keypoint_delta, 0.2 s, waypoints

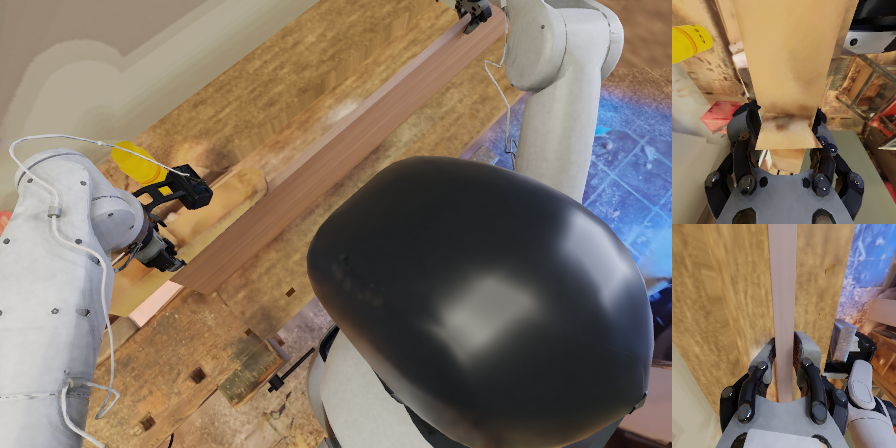R 313 719 732, 21 95 21, 70 1 -72, 21. L -287 627 154, -4 100 4, 69 5 -72, 61. Camera 951, 0 95 30, 100 0 0

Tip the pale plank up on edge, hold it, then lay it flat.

R501501501516500484487500514 L500500500472498529527502471
